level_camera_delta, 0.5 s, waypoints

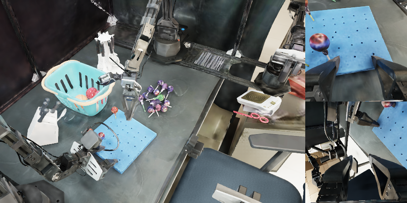R -72 622 505, -14 53 -84, 7 85 53, 31. L -148 758 447, 58 57 59, 70 2 -71, 63. Camera 782, 1 73 68, 100 -1 0

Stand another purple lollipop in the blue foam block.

R524508545551520429499 L494511495496499504500
